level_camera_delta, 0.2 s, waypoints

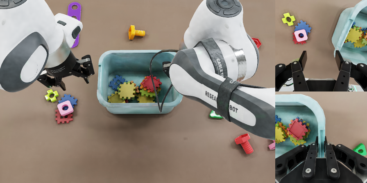R 130 756 350, -12 99 -1, 99 12 0, 14. L -168 687 304, 11 99 -2, 96 -10 27, 64. Camera 856, 1 93 38, 100 -1 0

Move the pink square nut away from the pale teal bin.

R500500500500500500486 L467500491501491497501
